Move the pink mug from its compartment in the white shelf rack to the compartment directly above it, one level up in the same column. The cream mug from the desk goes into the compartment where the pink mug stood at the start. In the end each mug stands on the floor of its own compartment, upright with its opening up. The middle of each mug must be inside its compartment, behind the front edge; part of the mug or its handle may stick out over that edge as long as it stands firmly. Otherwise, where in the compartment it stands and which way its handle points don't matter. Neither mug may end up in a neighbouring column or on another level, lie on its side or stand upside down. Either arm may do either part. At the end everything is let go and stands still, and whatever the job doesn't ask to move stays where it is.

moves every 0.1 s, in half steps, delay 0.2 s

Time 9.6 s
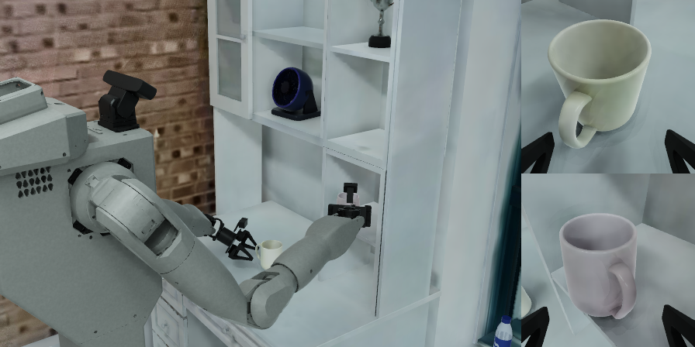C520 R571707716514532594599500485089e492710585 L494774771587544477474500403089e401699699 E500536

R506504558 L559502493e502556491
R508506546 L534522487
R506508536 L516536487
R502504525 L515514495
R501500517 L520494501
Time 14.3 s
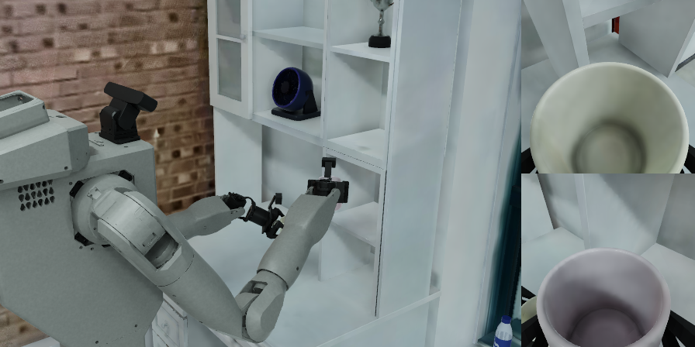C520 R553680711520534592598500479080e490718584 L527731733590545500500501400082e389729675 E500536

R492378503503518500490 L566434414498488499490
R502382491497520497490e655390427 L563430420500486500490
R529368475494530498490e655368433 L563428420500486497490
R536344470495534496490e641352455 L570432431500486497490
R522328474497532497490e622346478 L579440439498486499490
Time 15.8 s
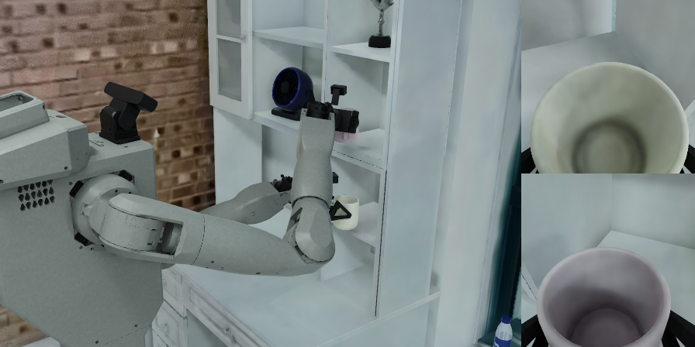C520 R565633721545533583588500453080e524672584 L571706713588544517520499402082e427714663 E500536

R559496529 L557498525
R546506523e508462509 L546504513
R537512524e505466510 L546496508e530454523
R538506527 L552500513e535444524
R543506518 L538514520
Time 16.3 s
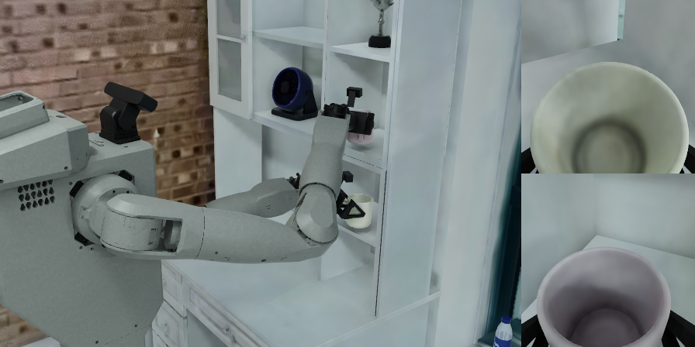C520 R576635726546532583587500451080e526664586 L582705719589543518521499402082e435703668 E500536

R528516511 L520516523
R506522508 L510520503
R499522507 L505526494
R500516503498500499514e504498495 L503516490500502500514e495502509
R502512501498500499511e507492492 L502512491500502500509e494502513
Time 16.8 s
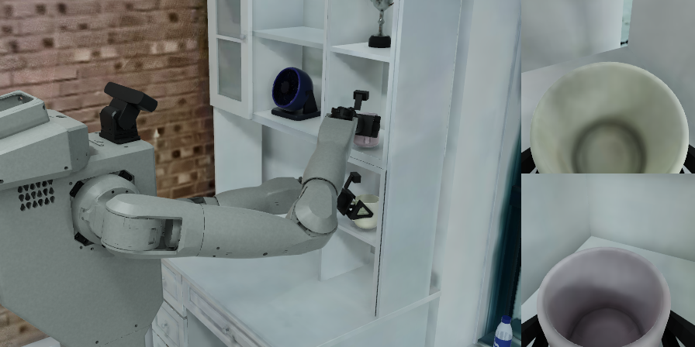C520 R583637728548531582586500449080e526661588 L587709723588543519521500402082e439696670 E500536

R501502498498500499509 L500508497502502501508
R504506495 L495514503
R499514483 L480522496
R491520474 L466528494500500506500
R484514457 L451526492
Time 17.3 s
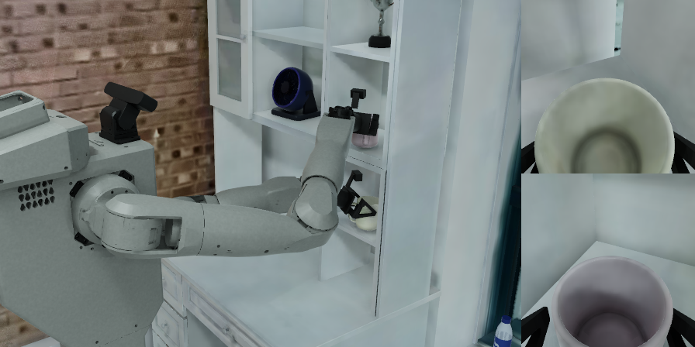C520 R580635729548529583587499450088e527660586 L588704721590540517519499402089e437697672 E500536

R482522450 L440534490499500507500e442556519
R476522442e518520436 L428532489499498507500e432562521
R471520436e520518430 L420524492
R482516448 L441524495
R488508456 L451518492
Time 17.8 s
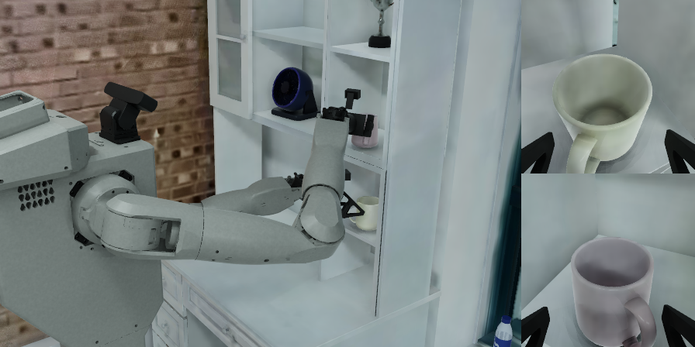C520 R573633717548529583587499450088e530663577 L575703718589541518520500402089e427706675 E500536

R488506461 L454512492
R480502467e510492464 L457498489
R488504474e512486468 L467508493
R496484470 L468500494e474514515
R496458470 L466484497e475508520
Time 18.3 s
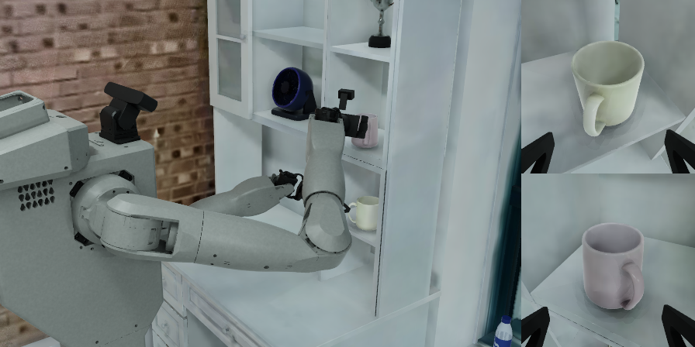C520 R568633709547531583587499451088e532663568 L565700716590541518519500402089e419713677 E500536

R494470482 L476486500
R500492494e504488493 L490506499
R503516500e502494494 L497522500
R504520498 L498522499
R507514498 L497522497
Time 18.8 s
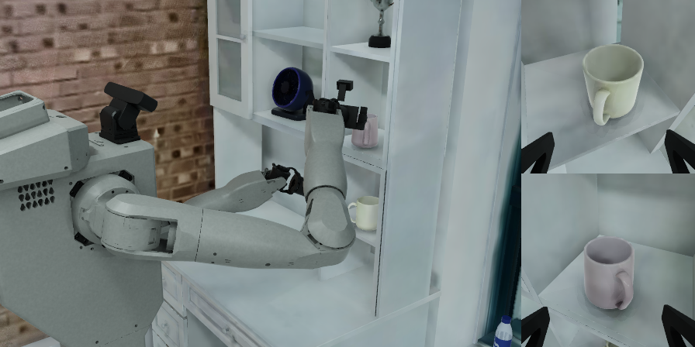C520 R567624705548529583587499450088e534659565 L560696717589541519520500402089e415714679 E500536

R507514498 L498516499
R504512498 L500510497
R503508500 L500510497
R501508498 L500508497
R501506498 L500506497
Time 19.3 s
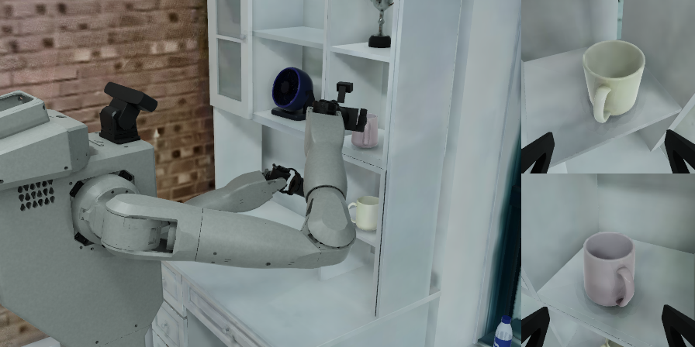C520 R567625705548530583587499450088e534659564 L560697717589543519520500402089e415714679 E500536

R500506500 L501504498
R500506500
R500504500
R500504500
hold
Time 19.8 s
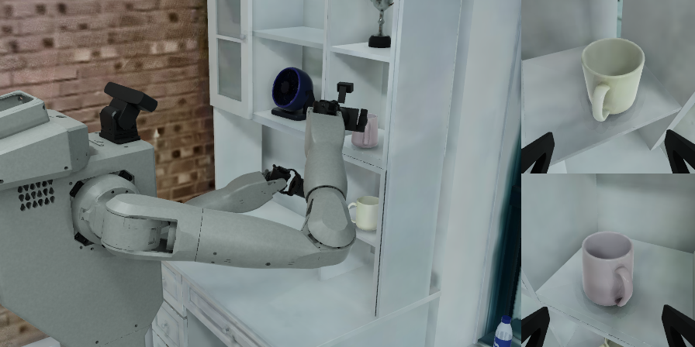C520 R567626705548530582587499450088e534659564 L560698716588543518520500402089e415714679 E500536

hold
hold
hold
hold
hold
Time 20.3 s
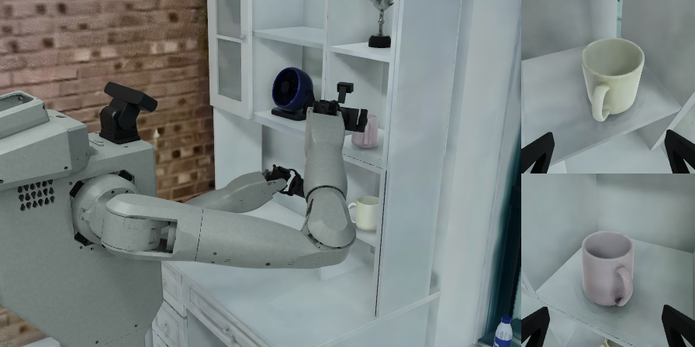C520 R567626705548530582587499450088e534659564 L560698716588543518520500402089e415714679 E500536

hold
hold
hold
hold
hold
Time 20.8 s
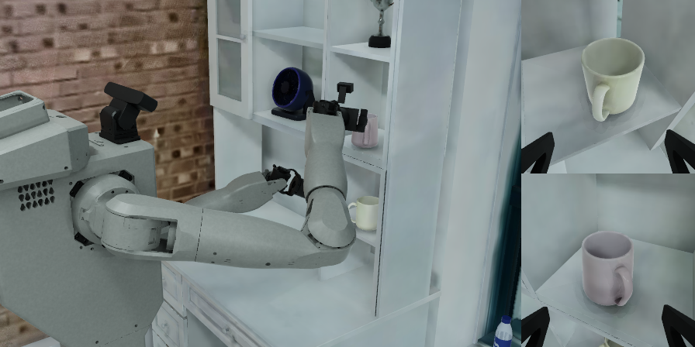C520 R567626705548530582587499450088e534659564 L560698716588543518520500402089e415714679 E500536

done
